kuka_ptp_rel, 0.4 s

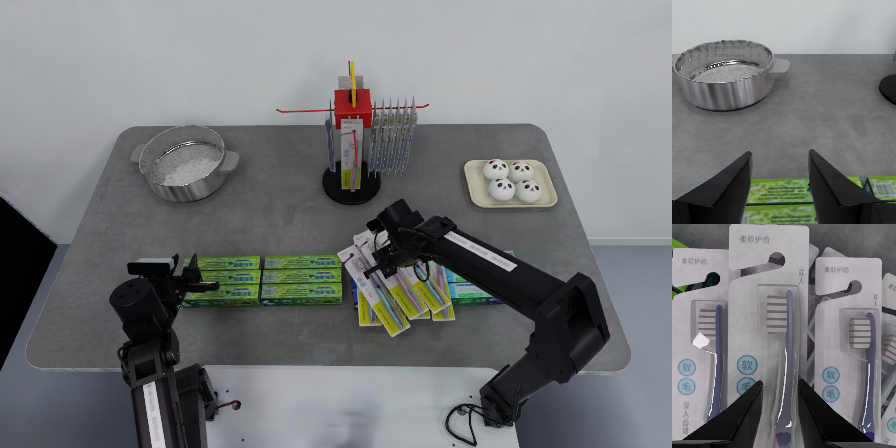R joints 38 90 67 -44 2 5, 291 -91 104, 31 19 -93, 52 -85 0, 20. L joints 22 21 28 -27 21 7, 236 329 208, 94 0 -35, 1 -100 0, 33. Camera -153 3 918, 56 3 -83, 2 -100 -2

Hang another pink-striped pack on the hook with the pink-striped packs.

R: PTP_REL {A1 6.93, A2 -5.27, A3 2.77, A4 2.77, A5 11.98, A6 9.12}
R: GRIP(0.0)
L: GRIP(33.9)
